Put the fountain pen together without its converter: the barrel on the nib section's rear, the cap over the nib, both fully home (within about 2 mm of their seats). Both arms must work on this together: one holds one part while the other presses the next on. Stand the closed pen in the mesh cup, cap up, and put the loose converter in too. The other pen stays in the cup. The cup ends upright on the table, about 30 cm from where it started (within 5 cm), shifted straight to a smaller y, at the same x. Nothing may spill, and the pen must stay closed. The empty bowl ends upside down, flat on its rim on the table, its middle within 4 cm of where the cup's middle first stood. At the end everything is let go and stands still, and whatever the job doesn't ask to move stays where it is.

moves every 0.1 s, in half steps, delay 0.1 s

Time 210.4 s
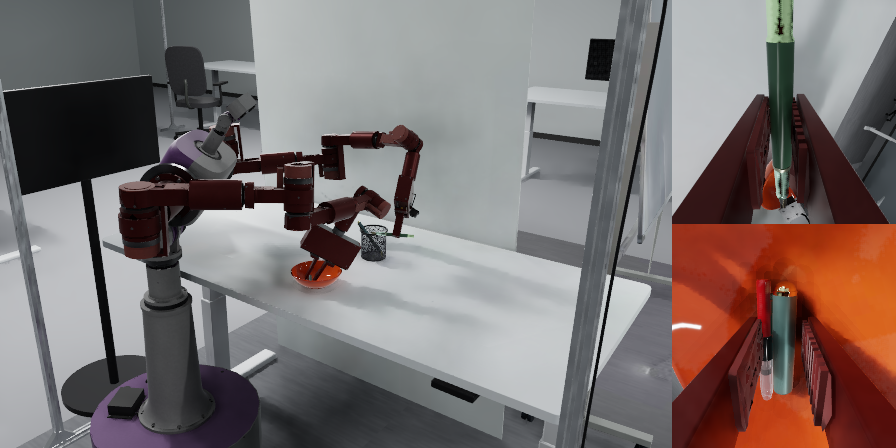C520 R481704681450587496586550506019e478624606 L547675695477580444487440421009e497629797

R498502500500498500481
R498502500500498500481
R500502500500500500490
R500502500500500500490
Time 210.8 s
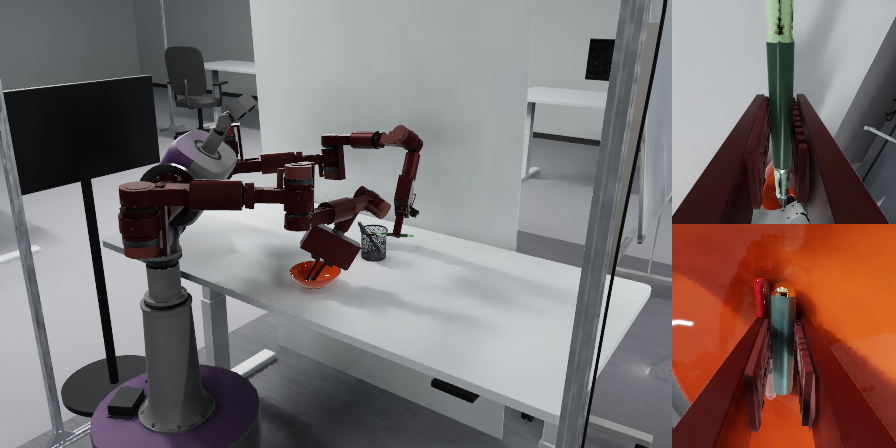C520 R481705681450587495586550506012e477624606 L547675695477580444487440421009e497629797

R500500500500500500490
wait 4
R500488500
R502474500
R504446502
R508422503
R515428506509490491490
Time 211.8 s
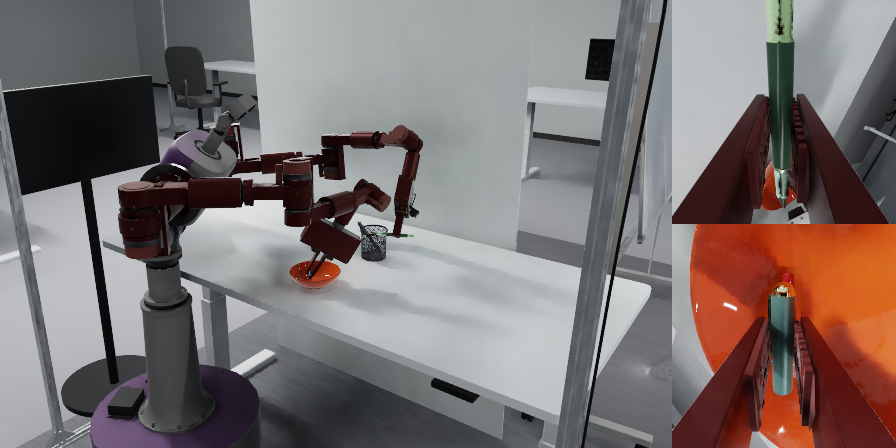C520 R481695681450587495586550507012e477619605 L547675695477580444487440421009e497629797

R519442512518482482490
R526460517527472471490
R535474522534464460490
R535478522536462458490e495482432
